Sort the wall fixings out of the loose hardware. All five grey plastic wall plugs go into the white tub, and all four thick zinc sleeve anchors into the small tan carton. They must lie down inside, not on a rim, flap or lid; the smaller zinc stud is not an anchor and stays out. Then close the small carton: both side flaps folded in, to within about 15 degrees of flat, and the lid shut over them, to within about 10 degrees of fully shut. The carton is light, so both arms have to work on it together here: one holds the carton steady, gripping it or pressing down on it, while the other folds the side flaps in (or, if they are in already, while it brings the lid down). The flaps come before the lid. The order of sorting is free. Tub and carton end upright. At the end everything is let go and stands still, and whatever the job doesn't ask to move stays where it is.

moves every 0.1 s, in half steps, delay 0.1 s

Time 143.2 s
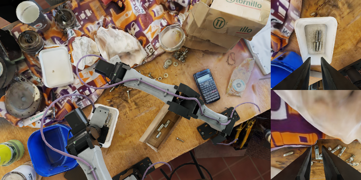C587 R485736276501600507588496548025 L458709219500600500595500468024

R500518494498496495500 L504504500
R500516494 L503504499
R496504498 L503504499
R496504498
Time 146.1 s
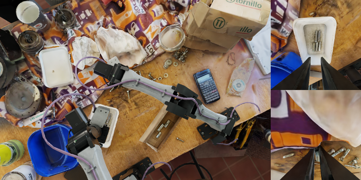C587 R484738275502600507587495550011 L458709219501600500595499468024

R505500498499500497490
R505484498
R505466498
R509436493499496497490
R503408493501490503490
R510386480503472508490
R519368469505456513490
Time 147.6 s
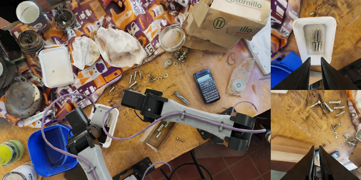C587 R517707245507600505518494598011 L458709219501600500595499468024

R559458410507408520490
R549480423505414519490
R533510442506422518490
R519528454505426519490
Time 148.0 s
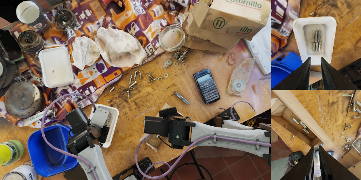C587 R532705229504600507472495596011 L458709219501600500595499468024

R503556467506428522490
R487574475505426524490
R469580487506434526490
R450576494505440530490
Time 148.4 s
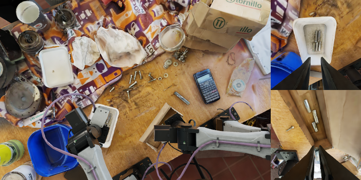C587 R541719223506600508440497580011 L458709219501600500595499468024

R440556499502452531490
R437542500503460529490
R438520498501472529490
R444508498502478527490
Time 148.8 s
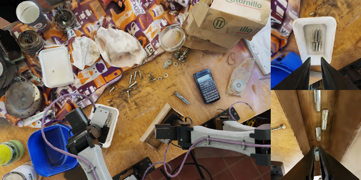C587 R541732222502600508424496565011 L458709219501600500595499468024

R449494498501486524490
R455486499502490522490
R460480498500494520490
R464480498499496517490
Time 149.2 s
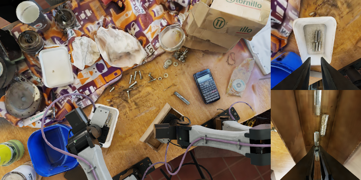C587 R539735223498600509421493560011 L458709219501600500595499468024

R468480498499496517490
R468480498499498517490
R471482497500498515490
R475482498499498513490
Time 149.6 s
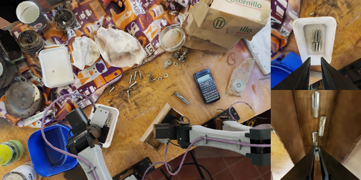C587 R537734223495600509420491560011 L458709219501600500595499468024

R484486498501498509490
R487490499
R490494498
R494496500
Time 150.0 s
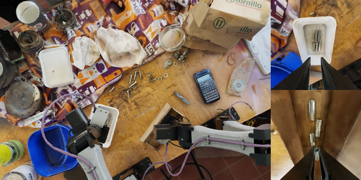C587 R535733222491599509420488559011 L458710219501600499595499468024

hold
hold
hold
R500500500500502500514 L511498494
R500498500500502500507 L525498487502498501500
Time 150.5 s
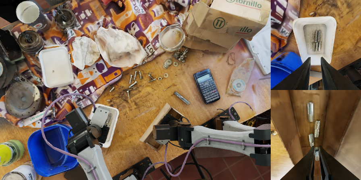C587 R535732222490599509420487559011 L458710219501600499595499468024

R500496500500502500505 L551494471506496500500
R502494501 L570486462514494502500
R502476501496500498500 L594480451521490502490
R504456500492500499500 L612482445525488502490
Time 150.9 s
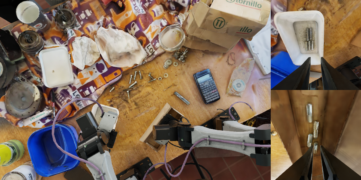C587 R534731222489599509420486559018 L468711213502600499595498468022

R510440498486500498500 L629490435524484499488
R524434495478500495500 L639498428525480497493
R550454489464500492505 L635512426522476494495
R571472480454498490505 L624522426518470492500
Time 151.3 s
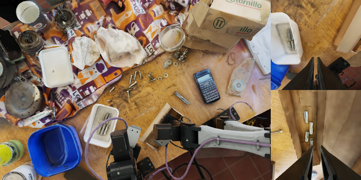C587 R532721223484599504421485560019 L491710202502599513593503465006

R581500473448496489508 L594534442513464495500
R583524463447492491505 L568540457514460497500
R567548463457492489500 L533544483513456499500
R547556465466492492500 L517538507516458498500
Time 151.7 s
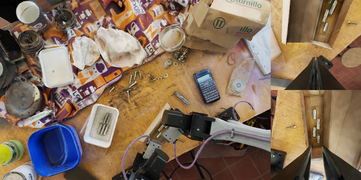C587 R541719223485598486422498563026 L509717188504599515593501463003

R525546471477492497500 L505524524517464496500
R513540479484496498500 L506514528517478496500
R504526484487496499500 L506504526516486498500
R505518489489498500500 L503498523513492499500
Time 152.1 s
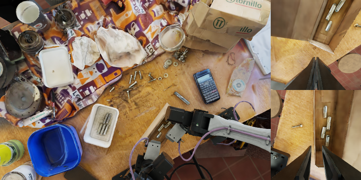C587 R545725220488597477421504561026 L510722187502598517597502477003

R509514489490500498500 L502494522512494498500
R514514488491500496500 L500494520511496500500
R514512488491500496500 L499494519511498500500
R514512486491500496500 L498494516511498500500
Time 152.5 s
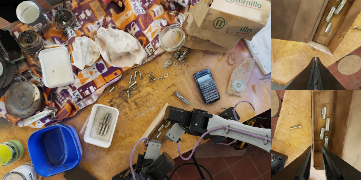C587 R544726220487596477420503560026 L511723188503598519598501478003

R513510490492500494500 L498496514508498501500
R508506492495500496500 L498496510506498500500
R503504497 L500498506
L498498504
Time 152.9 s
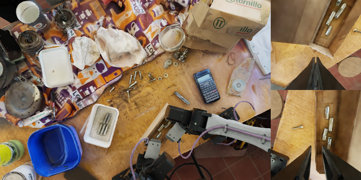C587 R545727219488596474420507560026 L511722189502598522598503479003

hold
hold
hold
hold
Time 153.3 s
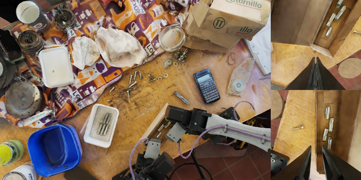C587 R545727219488596473420507560026 L510722190502597523598503479003

hold
hold
R500500500500500500474 L502500501
R500500500500500500474 L504500502
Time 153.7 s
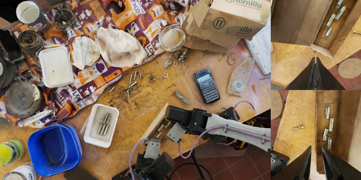C587 R545727219488596473420507560018 L510722190502597523598503480003

R502500501500500500490 L506500507503502497500
L511500511506502496500
L516500520510502491500
L522498526513502490500
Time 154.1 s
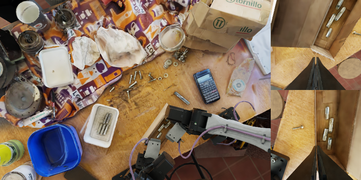C587 R545727219488596473420507560002 L511722191503597524598502480003

L526496532516502487500
L528494536516504487500
L528494536518504488500
L530492536519504486500
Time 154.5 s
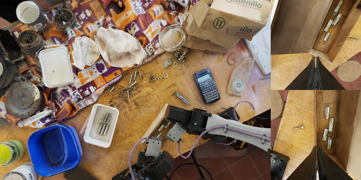C587 R545727219488596473420507560002 L513723193506596528598499480003

L528490531516504487500
L523494527513502490500
L522496524512502492500
L518500518509502493500
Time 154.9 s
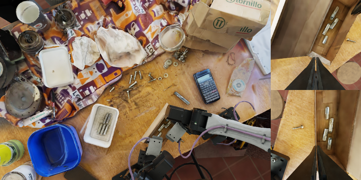C587 R546727219488596473420507560002 L515723196510594532598497479003

L508504508
L504508502501502498500
L502508501
L501510498
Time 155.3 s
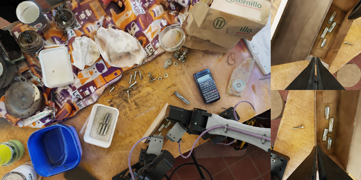C587 R546727219488596473420507560002 L516723197511593535598496479003

L502510496
L500510494
L499508493
L499508493
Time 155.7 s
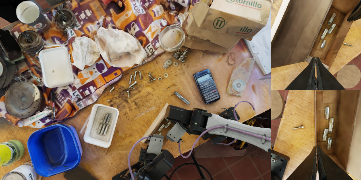C587 R546727219488596473420507560002 L516723198512593536598495479003

L499508493
L499508493
L499508493
L497508492
R500500500500500500521 L497498492
R500498500500500500521 L498490490
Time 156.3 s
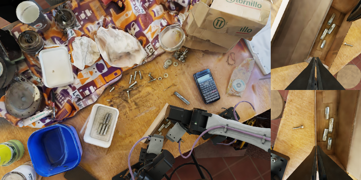C587 R546727219488596473420507560005 L516724198512593536598495479003

R498496499500502500515 L497478492
R497492501 L499466493
R497474501500508500500 L502468496
R497454501503512499500 L506472502
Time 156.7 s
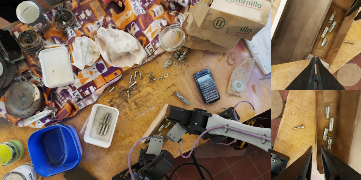C587 R546727219488596473420507560021 L515723196510594533598497478003

R498436506503522497500 L510474506
R496426514506530496500 L513474510506500496500
R509442530505542493494 L515472511505508493500
R520460545506550490494 L517472511505516493500
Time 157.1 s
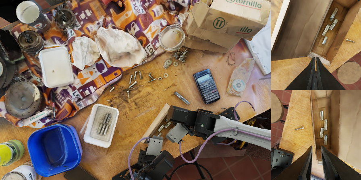C587 R545719220484596476425504567021 L514722196509594532598498478003

R531480567506562490489 L530480506503532493509
R530486580509568493492 L542486503502546494509
R523498575508562497495 L559490503503554493515
R519510562508552497500 L571490506506556490511
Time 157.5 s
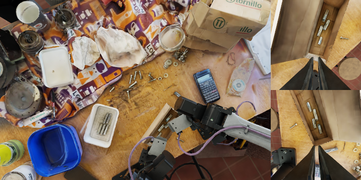C587 R549715230481597485449503586007 L517720195515594530594496465013

R513530540503536497500 L569502507507550488511
R506540526503524499500 L563508509510542487506
R497536518504514502500 L547522511509528489500
R491528516506510502500 L532536507508518492500
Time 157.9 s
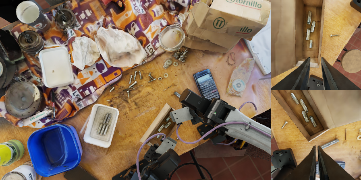C587 R553720235481598489464504593005 L525722195523594525583495445026

R487514516505506504500 L519534506505510493500
R488506514503506503500 L517524507506506492500
R489500511503506503500 L518510510506506492500
R492500510 L515506506505504493500
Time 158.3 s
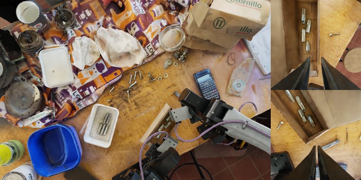C587 R552723236480598490466502594005 L527727195525594525580494440026

R492500508 L513502505504504495500
R495500507 L509502504
R496500505 L506504502
R498500504 L506504500
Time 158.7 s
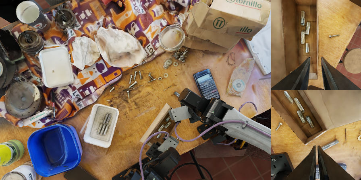C587 R552723236479597491467501594005 L527727196526593526580494440026

L504504500
L504502500
hold
hold
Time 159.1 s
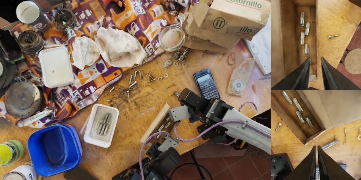C587 R551723237479597492468501595005 L528727196527592527579494439026

hold
hold
hold
R498500499 L498500499500500500473
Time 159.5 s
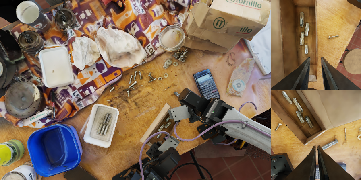C587 R551723237479597492468501595005 L528727196528592527579494439026

R497500497 L498500499500500500473
R494500493497498503500 L498500499500500500491
R489500489494498504500
R484498480489498506500
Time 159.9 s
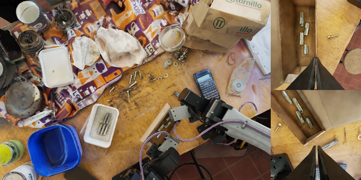C587 R551723237479597492468501595005 L528727196528592526579494439002

R478498469485498511500
R472496462481498514500
R470496457480496516500
R471496460480496516500
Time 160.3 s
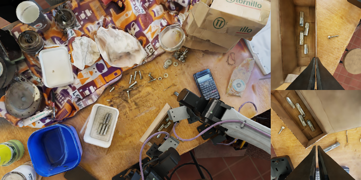C587 R549723235476596488469505595005 L528727196528592527579494439002

R475496461481496514500
R477496467484496513500
R485498474488498508500
R492502484491498505500
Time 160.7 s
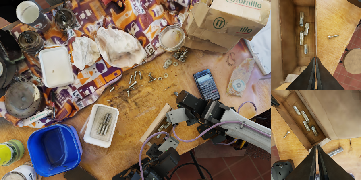C587 R547723231472594482468508594005 L528727196528592526579494439002

R496506488495498502500
R498510490
R499510491
R501512492
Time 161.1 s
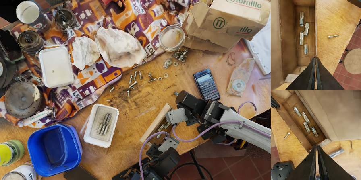C587 R546723231471594482468509594005 L528727196528592526579494439002

R503516493498498499500
R505514493
R508514492
R509514495
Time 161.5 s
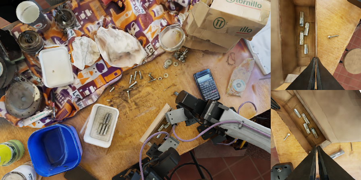C587 R545724231469593481468508594005 L528727196528592526579493439002

R509514495
R509514495
R509512493
R509514493
R509512493
R508494492
R508472492500496496500
R498436488505482493500
R483402484510470496500
R466390482513456495500
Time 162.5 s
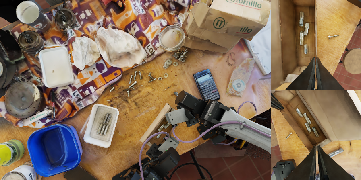C587 R545719231472594481465508593005 L528727196528592526579494439002

R472400480512452488500
R470432490507452479500
R463450500506452476500
R440474518500452474500
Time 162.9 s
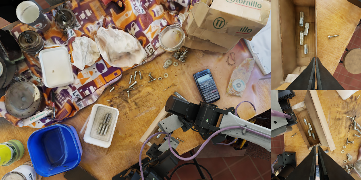C587 R535703230478596482446503584005 L528727196528592526579494439002

R421486528496448472500
R420494531493450475500
R429498529490454476500
R459506515488462478500
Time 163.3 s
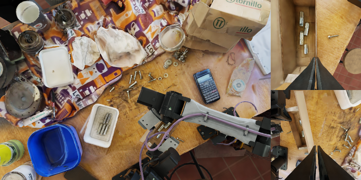C587 R518702236493597477430512570005 L528727196528592526579494439002

R478516506484468476500
R508546492479476472500
R521566485476482470500
R529578482474488470500
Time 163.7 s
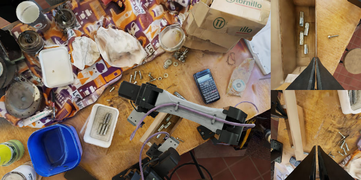C587 R511708239507596472423523559005 L528727196528592526579494439002

R526580478473490471500
R525564476475492477500
R521548476477494482500
R525520471483496489500
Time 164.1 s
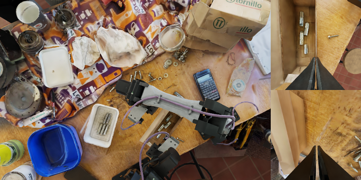C587 R514720238521591464425538554005 L528727196528592526579494439002

R534502466487498495500
R543486459489498495500
R545468456492498499500
R534450460494498504500
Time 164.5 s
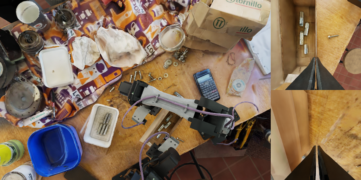C587 R520724236526588461427545552005 L528727196528592526579494439002

R532444459496498505500
R527452461495498502500
R526460463492500499500
R520470472491500496500
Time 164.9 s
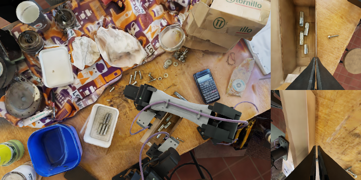C587 R523718233523590462425541552005 L528727196528592526579494439002

R520478474492500494500
R519480475492500494500
R519480475492500494500
R516478476491500496500
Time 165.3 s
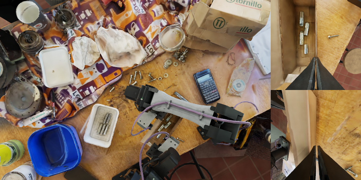C587 R523718232523590462425541552005 L528727196528592526579494439002

R516478476491500496500
R515480480493500497500
R512488486495500496500
R508494492
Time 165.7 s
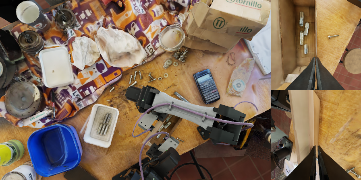C587 R525716230523589460426543551005 L528727196528592526579494439002

hold
hold
hold
hold
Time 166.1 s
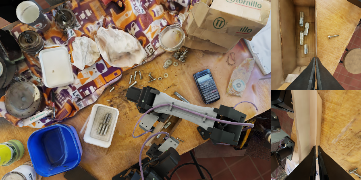C587 R525715229524588459426544551005 L528727196528592526579494439002

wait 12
L502500501500500500523
L500498500500500500523
L502496501500500500516
L501492503
R507498494 L503472503
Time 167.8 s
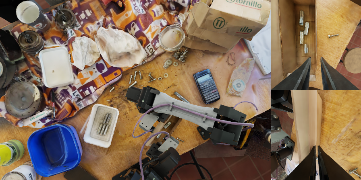C587 R525715229524588459426544551005 L528727196527593526579494439023

R515494489 L502452501
R529492477 L508434492499500502505
R537488474 L510430482495500507505
R539500469505500509500 L519448456487498516514
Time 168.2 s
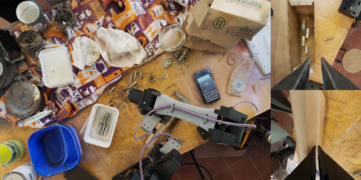C587 R529715227526587458427546550005 L530718196529592527578493438026

R539516469507502514500 L521464439482494527512
R531538472509502515500 L517480438481492529514
R518550482510504517500 L508488449483486530508
R499552493508504516500 L496492468491482522507
